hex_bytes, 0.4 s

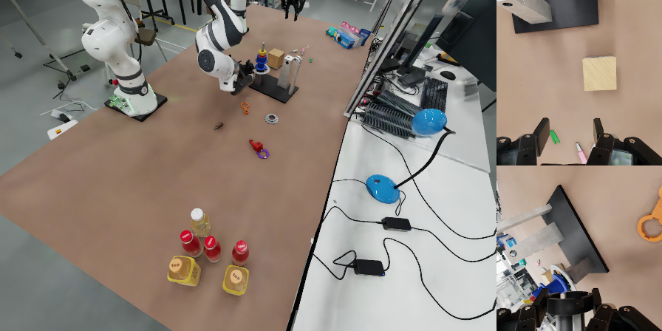R 33 593 950, 44 57 70, -68 72 -16, 54. L 276 478 1362, 12 99 -2, -79 10 61, 54. Camera 767, 5 83 56, 100 -6 0

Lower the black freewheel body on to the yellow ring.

6EC6BC8D47F36F29ECD6580080080080080080065E
